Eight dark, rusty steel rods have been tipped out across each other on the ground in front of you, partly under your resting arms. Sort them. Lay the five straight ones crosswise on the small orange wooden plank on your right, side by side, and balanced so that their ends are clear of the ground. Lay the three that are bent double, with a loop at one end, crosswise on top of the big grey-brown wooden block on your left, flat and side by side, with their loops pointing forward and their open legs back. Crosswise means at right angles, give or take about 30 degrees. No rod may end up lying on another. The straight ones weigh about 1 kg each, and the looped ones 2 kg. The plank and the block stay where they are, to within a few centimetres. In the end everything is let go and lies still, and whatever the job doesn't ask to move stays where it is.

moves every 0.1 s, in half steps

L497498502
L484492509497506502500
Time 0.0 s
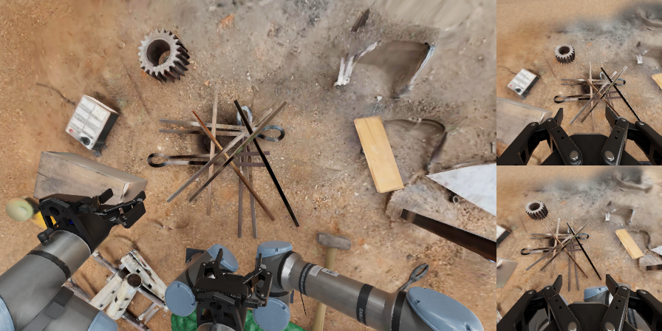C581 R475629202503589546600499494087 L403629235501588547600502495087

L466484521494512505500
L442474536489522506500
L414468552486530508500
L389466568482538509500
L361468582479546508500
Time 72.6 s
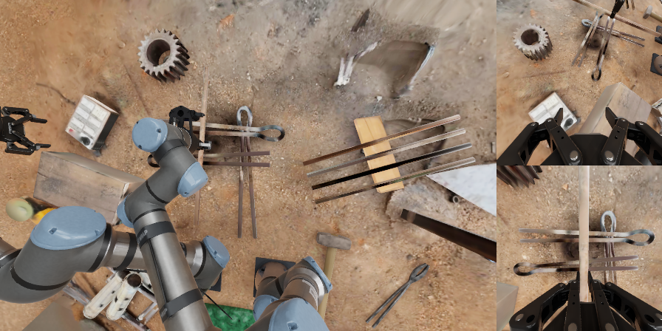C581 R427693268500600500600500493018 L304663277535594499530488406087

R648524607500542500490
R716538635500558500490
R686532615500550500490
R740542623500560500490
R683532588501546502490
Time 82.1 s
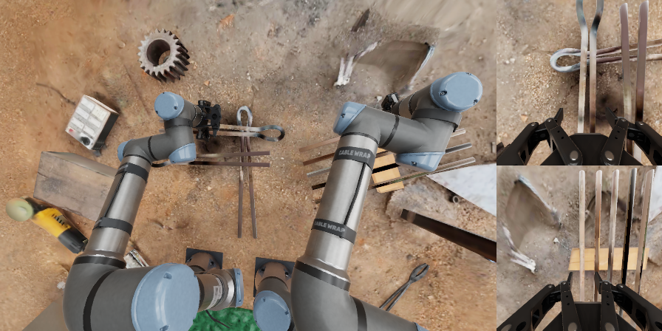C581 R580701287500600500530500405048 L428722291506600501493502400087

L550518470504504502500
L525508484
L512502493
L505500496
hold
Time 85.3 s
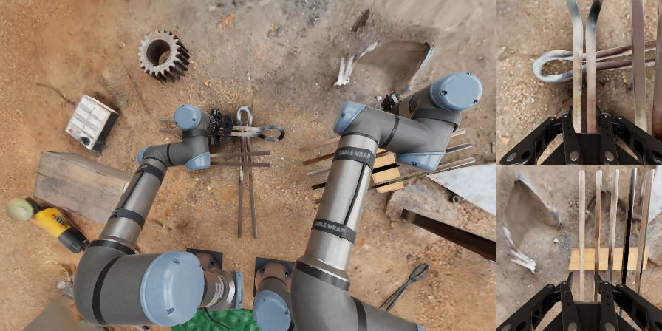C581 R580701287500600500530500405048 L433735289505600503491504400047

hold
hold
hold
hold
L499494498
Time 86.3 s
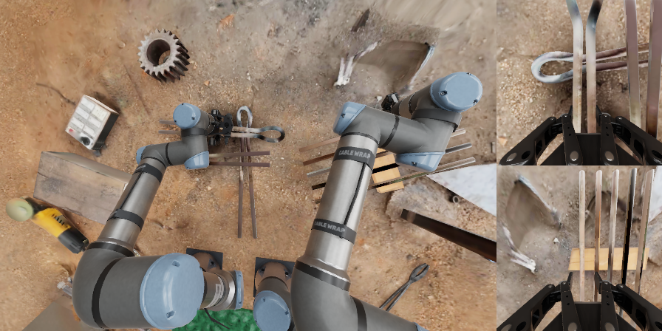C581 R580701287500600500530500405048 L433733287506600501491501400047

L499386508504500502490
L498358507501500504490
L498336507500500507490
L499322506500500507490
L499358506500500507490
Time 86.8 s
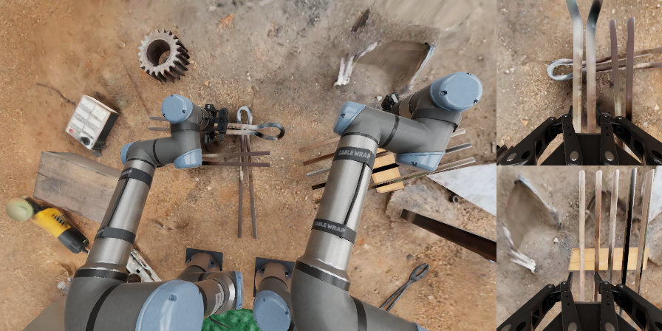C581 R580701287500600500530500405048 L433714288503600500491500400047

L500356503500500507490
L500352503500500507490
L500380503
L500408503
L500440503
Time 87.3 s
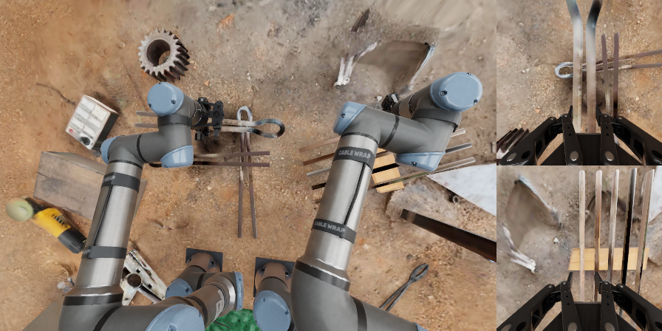C581 R580701287500600500530500405048 L433698288501600499491499400047

L500464503
L500478503
L500492503
hold
L500508503
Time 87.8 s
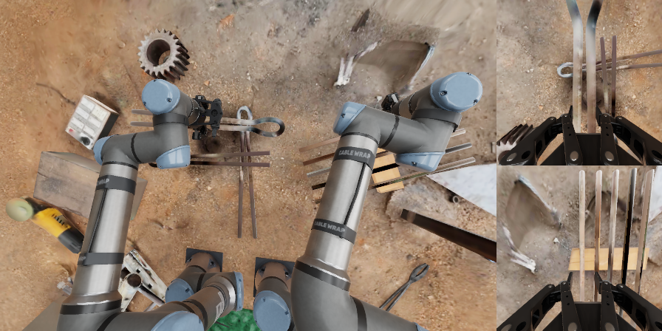C581 R580701287500600500530500405048 L433692288500600500491500400047

L500510503
L500510500
L500510500
L499512498
L500512497
L485510504497498500490
L444510515497488500490
L376508531497472500490
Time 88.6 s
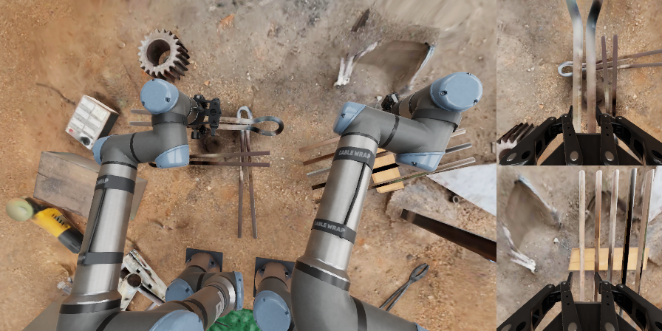C581 R580701287500600500530500405048 L430692289500600501493501400047

L292506546499454498490
L204506549499434498490
L246506538499444498490
L186506521499432498490
L263508508499450498490
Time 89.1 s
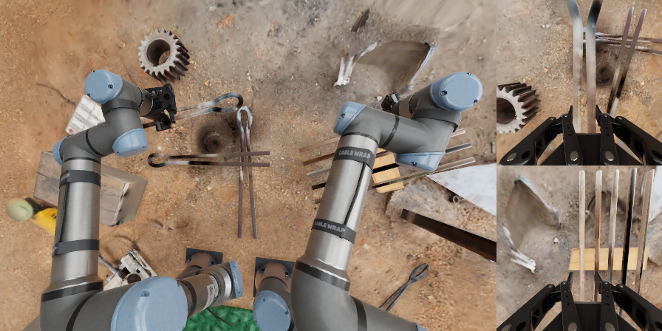C581 R580701287500600500530500405048 L394691296500600501521501402047

L194508485499436498490
L262508483499450498490
L184510452499434498490
L254510455499448498490
L181510414499432498490
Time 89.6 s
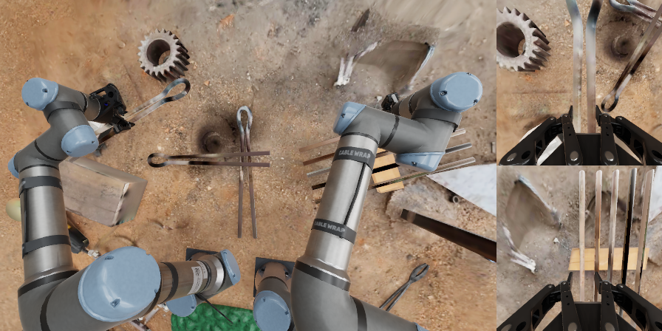C581 R580701287500600500530500405048 L353691292500600501549501413047

L254510425499448498490
L190512380499434498490
L263512400499450498490
L211514351499436498490
L282514379499450498490
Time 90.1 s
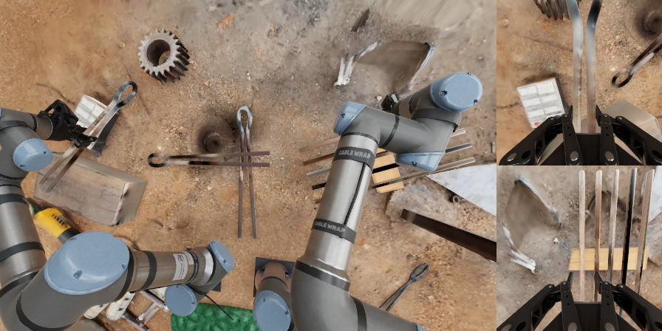C581 R580701287500600500530500405048 L312691277500600500573500432047

L245514334500440500490
L309514368500454500490
L284514332500448500490
L342514369499460498490
L330514347499456498490
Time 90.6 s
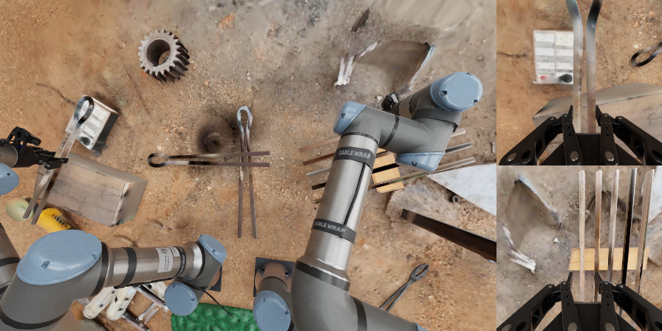C581 R580701287500600500530500405048 L280692256499600501588501453047

L344514345499458498490
L368514364499464498490
L406514398499474498490
L444514435499484498490
L471512464499492498490
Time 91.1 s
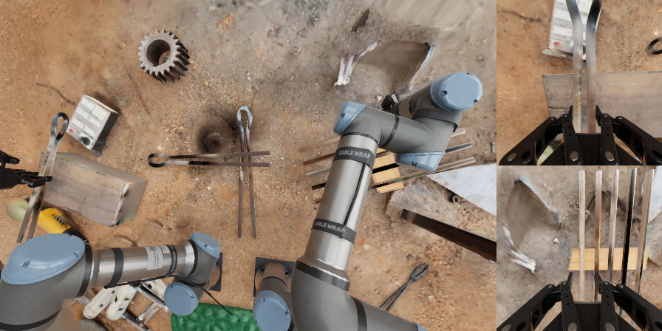C581 R580701287500600500530500405048 L262692238499600500595501468047

L487512482
L493512490
L496512495
L498512497
L499510498
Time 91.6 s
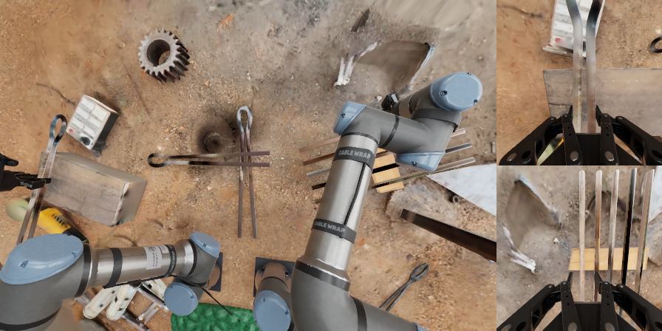C581 R580701287500600500530500405048 L261693237500600500595500469047

L500508500
L500504500
hold
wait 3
L501508502
L501518502
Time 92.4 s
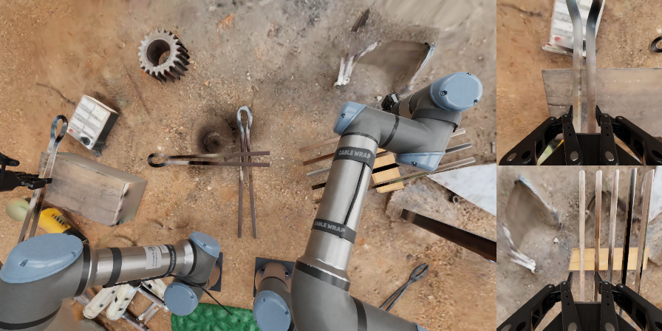C581 R580701287500600500530500405048 L261694237500600500595500469047

L501528502
L503536500
L503538500
L503536500
L503530500
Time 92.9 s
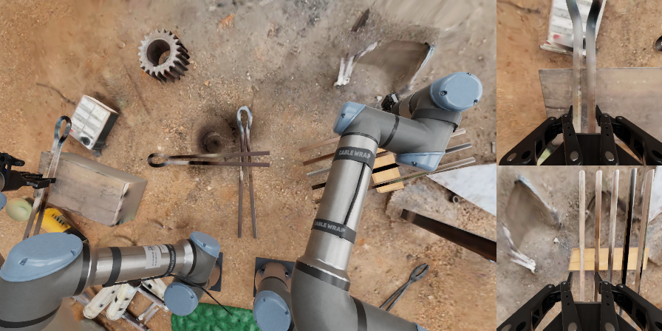C581 R580701287500600500530500405048 L261698237500600500595500469047

L503524500
L503518500
L503514500
L503510500500500500523
L503508500500500500523
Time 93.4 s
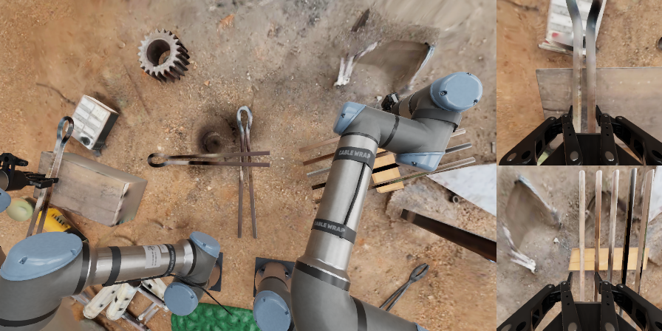C581 R580701287500600500530500405048 L261700237500600500595500469047

L501506502500500500523
L501504502502500499523
L503502500500500497519
L504502499500500497505
L504494499
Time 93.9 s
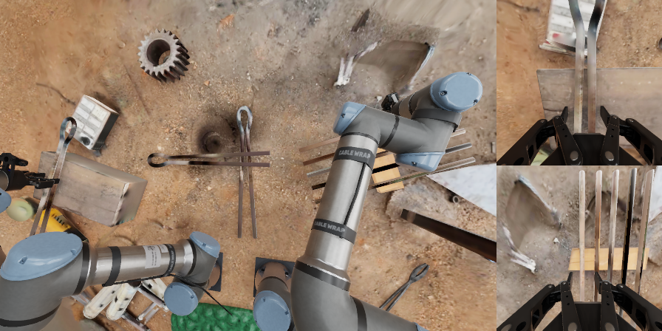C581 R580701287500600500530500405048 L261700237499600500595501469070

L504488499
L504466499499500498509
L504446499500500500509
L503412500500500500509
L503384500500498500509
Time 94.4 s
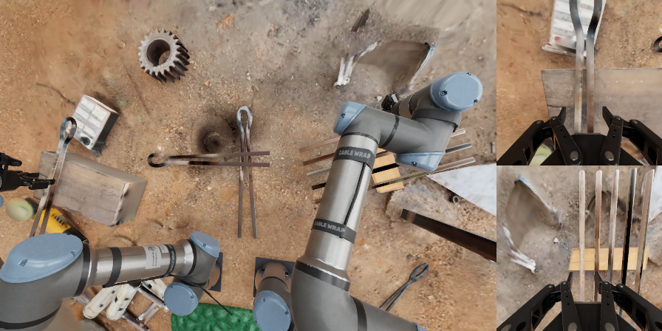C581 R580701287500600500530500405048 L261696237500600500595500469078

L504402499
L504428499
L504458499
L504480499
L504492499
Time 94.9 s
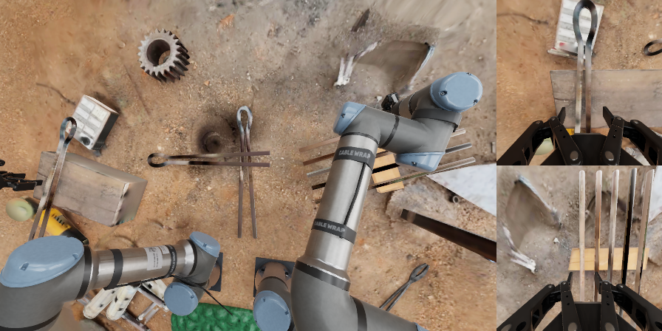C581 R580701287500600500530500405048 L261683237499600500595501470079

L504498499
hold
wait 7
L510506510500504500500
L542514539500514500500
L594530579500528500500
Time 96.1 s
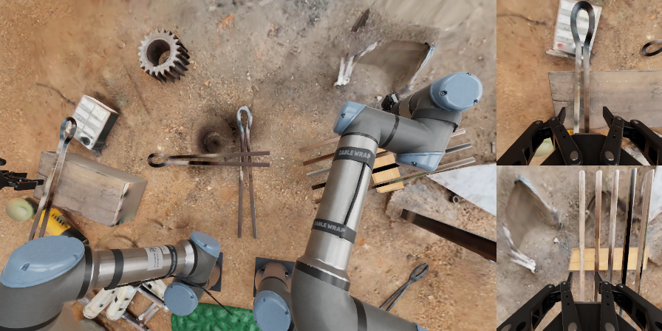C581 R580701287500600500530500405048 L262684237500600500595500469079

L660548623502544499500
L732568659502560499500
L701558632502552499500
L754572639503562500500
L693554598503546500500
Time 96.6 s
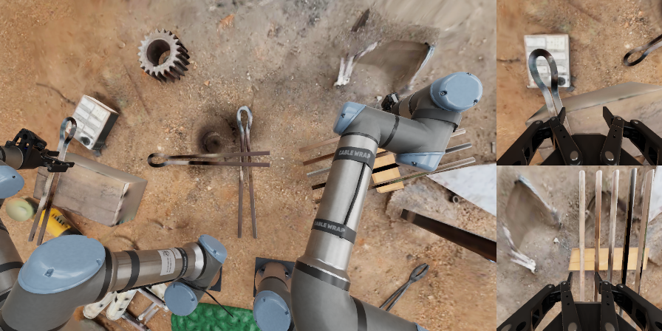C581 R580701287500600500530500405048 L292693258501600501583500444079

L757570602503560500500
L700552573503546500500
L770570573502562499500
L711554552502548499500
L780572543502562499500
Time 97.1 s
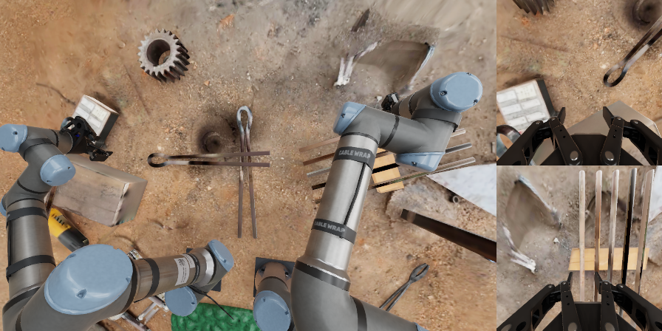C581 R580701287500600500530500405048 L323701270501600501567500425079

L715556526502548499500
L777570510503562500500
L711554502503548500500
L762566479503560500500
L698550477502546499500
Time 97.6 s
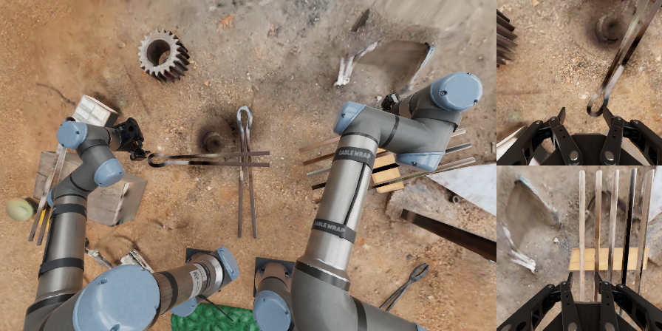C581 R580701287500600500530500405048 L363711272502600502541501409079

L735560454502556499500
L751564432503560498500
L703552440502548499500
L699552426502550499500
L672546426502544499500
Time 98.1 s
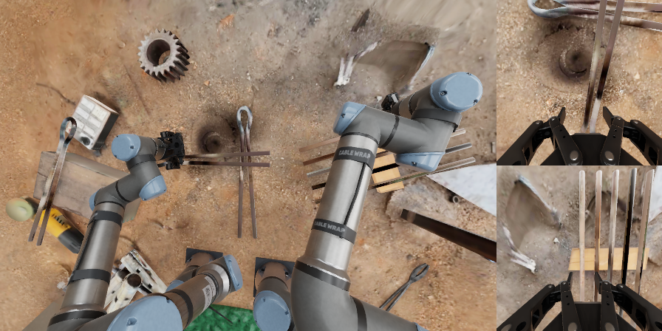C581 R580701287500600500530500405048 L396720264503600502514501401079

L638538434502536499500
L597526452502526499500
L557516470502516499500
L531508484502508499500
L514504495
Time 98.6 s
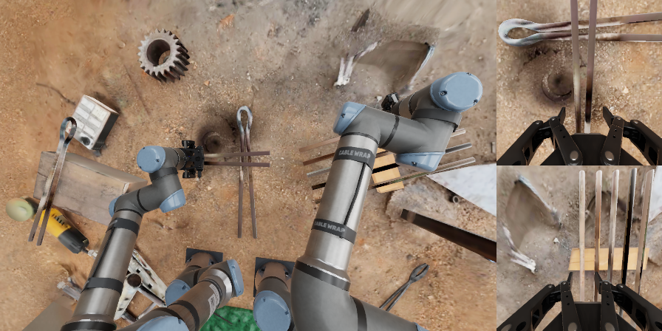C581 R580701287500600500530500405048 L411724257504600502502502400079

L506502498
hold
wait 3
L498508501
L498516501
L498526501
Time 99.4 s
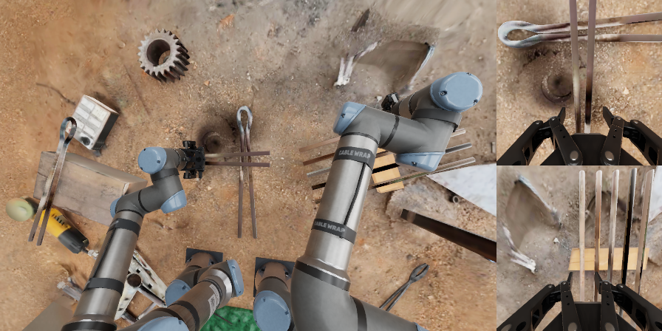C581 R580701287500600500530500405048 L411724257504600503501502400079

L497534500497500500500
L497538500
L497538500
L497540500
L499540498
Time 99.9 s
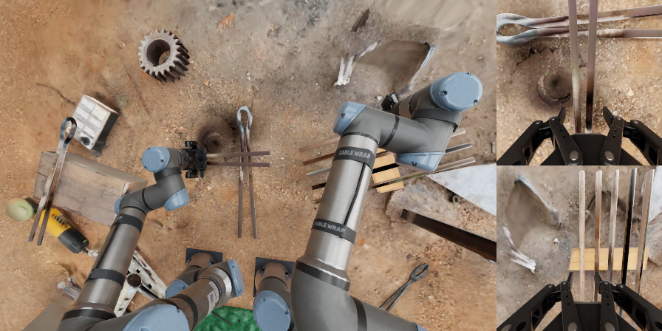C581 R580701287500600500530500405048 L411730257504600502501502400079

L499538498
L500538500
L500532500
L500528500
L500522500
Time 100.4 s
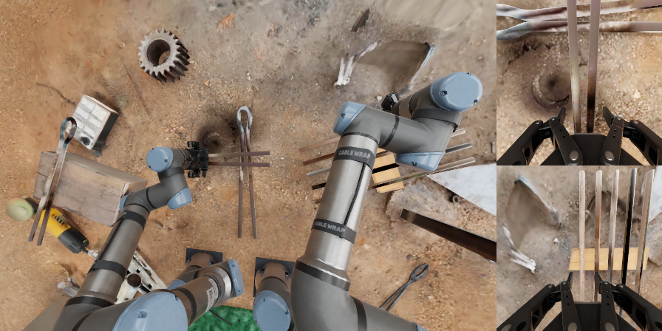C581 R580701287500600500530500405048 L411734257504600502501502400079

L499516498
L499510498
L499506498
L499504498498500501460
L499504498498500501460
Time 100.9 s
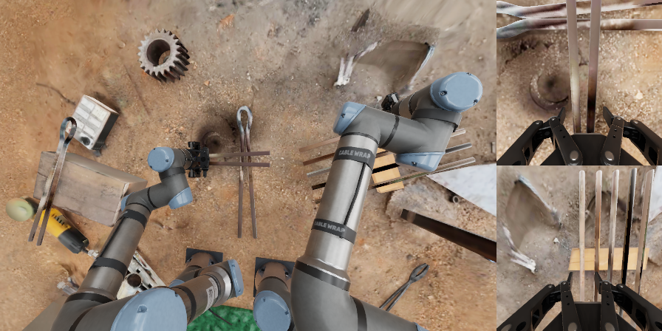C581 R580701287500600500530500405048 L411736257504600502501501400079

L499502498498500501460
L500502500
L500502500500500500460
L500502500500500500460
L500502497499500498460
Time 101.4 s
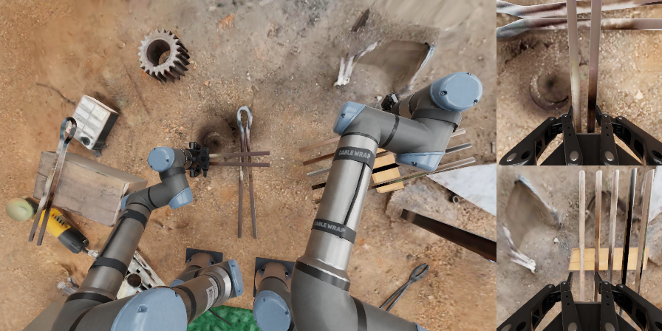C581 R580701287500600500530500405048 L411736257504600501501501400048

L500502497499500498460
L500502497499500498460
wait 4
L500498497
L500492497
L500480497
L500468500
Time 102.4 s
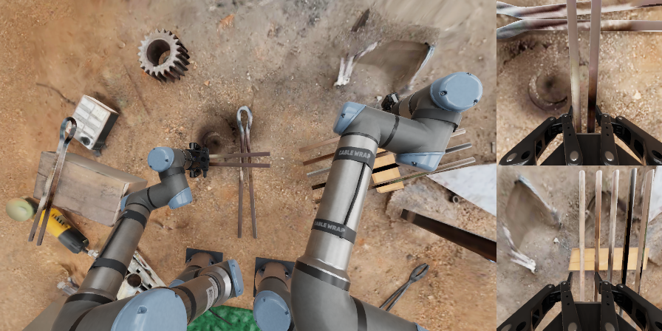C581 R580701287500600500530500405048 L411736256505600501501501400048

L498446504
L498426507
L498404507502502503490
L498386507501506504490
L496374505501508504490
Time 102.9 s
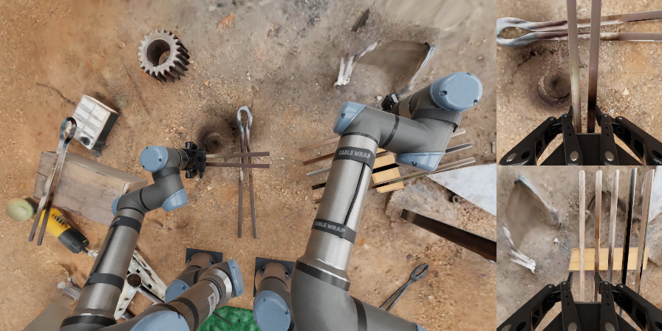C581 R580701287500600500530500405048 L411726256505600500500500400048

L496366505501510504490
L498362504501512504490
L498358504502512506490
L498358504500512507490
L498358504500512507490
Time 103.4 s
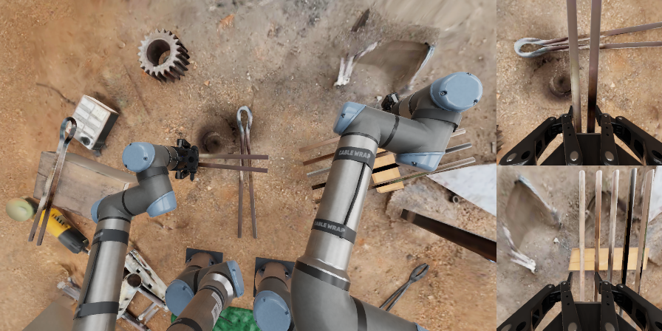C581 R580701287500600500530500405048 L411705256502600500494500400048

L498390504501510504490
L498422504501506504490
L497452502
L498474504
L498484504
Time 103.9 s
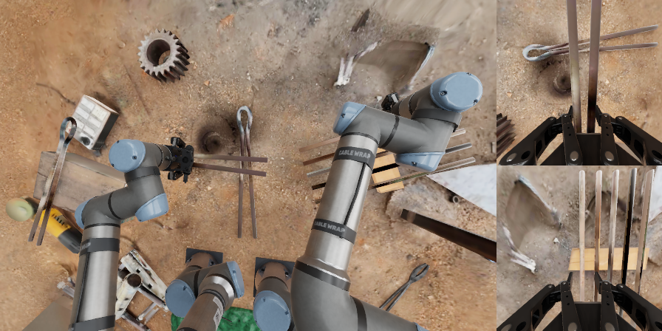C581 R580701287500600500530500405048 L411695256500600499491499400048

L498490504
L498492504
L498492504
L498492504
L498494504
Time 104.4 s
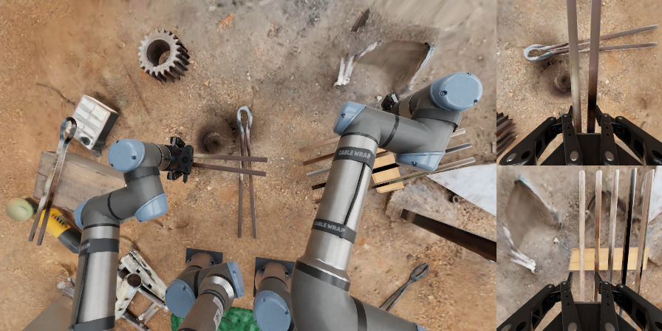C581 R580701287500600500530500405048 L411694256500600500491500400048

L500496503
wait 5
L497500500
L493500500500504500490
L485500504500508500490
L473500508500512500490
L463500510500516500490
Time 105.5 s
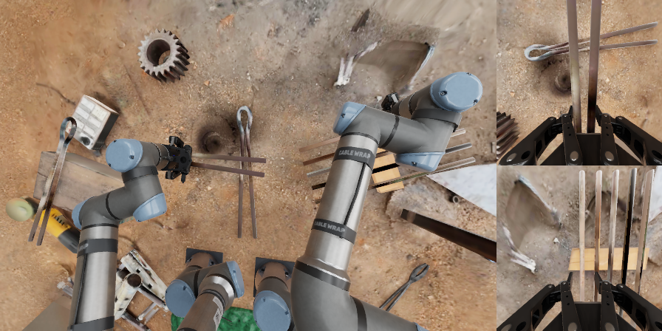C581 R580701287500600500530500405048 L410693257500600500489500401048

L450500513499522498490
L439500516499526498490
L428498517499530498490
L419498518499534498490
L409498518500540500490
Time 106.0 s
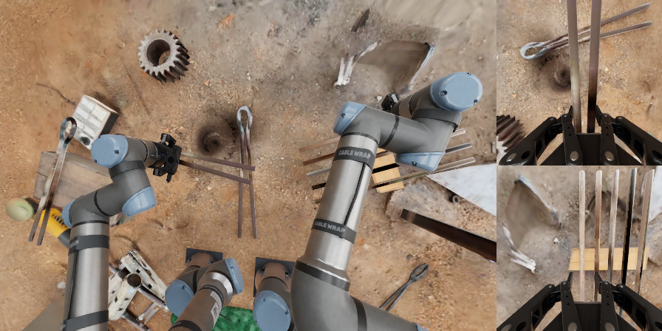C581 R580701287500600500530500405048 L400692259500600500475500403048

L398498517500544500490
L389498516500546500490
L380500513500550500490
L372500509500552500490
L365500506499556498490
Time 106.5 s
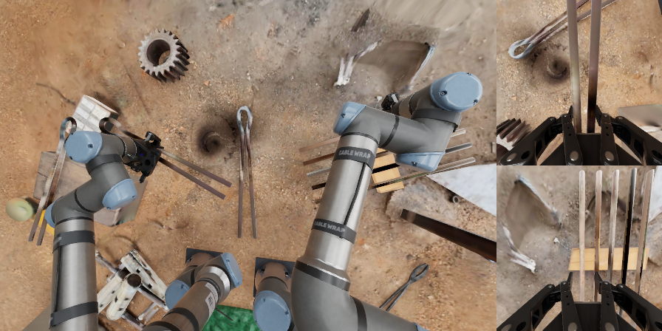C581 R580701287500600500530500405048 L383692262500600500452500412048

L358500501499558498490
L353500498499560498490
L347500492500560500490
L344502485500562500490
L340502480500562500490
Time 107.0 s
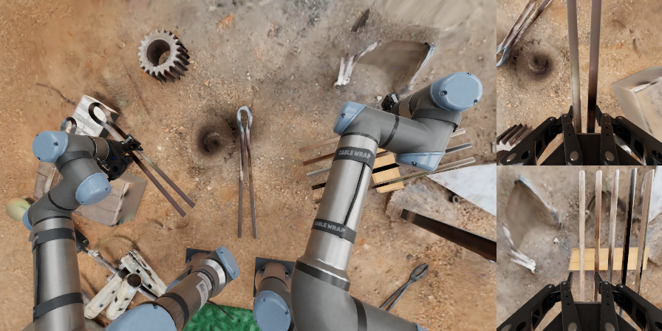C581 R580701287500600500530500405048 L361691261500600500427500431048

L337502472500564500490
L338504467500564500490
L337504460499564498490
L340504453499562498490
L342504449499562498490
